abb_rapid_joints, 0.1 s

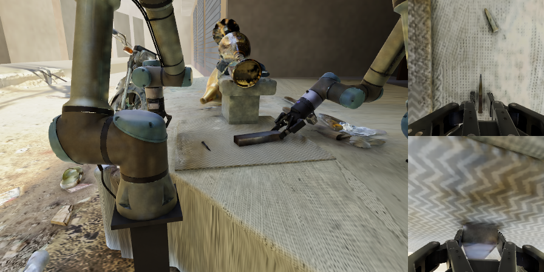R joints 104 -71 138 -168 -43 -75, 321 -49 47, -7 74 -67, -100 -9 0, 57. L joints 71 -68 115 -137 -92 -12, 534 422 9, -1 -3 -100, 11 99 -3, 22. Camera -588 450 369, 93 -20 -31, -21 -98 0
T_ROB_R: MoveAbsJ [104.4,-71.3,138.3,-167.9,-42.8,-75.2], vmax, fine, tool0;
T_ROB_R: g_MoveTo 57.4;
T_ROB_L: MoveAbsJ [71.1,-68.5,115.2,-137.1,-92.3,-11.8], vmax, fine, tool0;
T_ROB_L: g_MoveTo 21.6;

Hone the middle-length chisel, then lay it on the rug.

T_ROB_R: g_MoveTo 17.5;
T_ROB_L: MoveAbsJ [71.1,-68.6,115.4,-137.6,-92.3,-11.8], vmax, fine, tool0;
T_ROB_L: g_MoveTo 0.2;
